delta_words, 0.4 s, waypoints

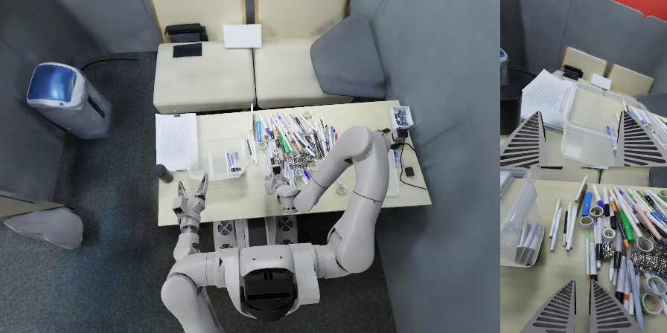R 91 1170 346, -12 86 49, 98 1 21, 23. L -255 1065 307, -8 37 93, 93 -31 21, 119. Camera 1272, -1 95 32, 100 1 0

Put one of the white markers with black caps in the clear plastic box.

R right 30 down 43 near 14 tipaway 4 ccw 1 open 1 L close 1
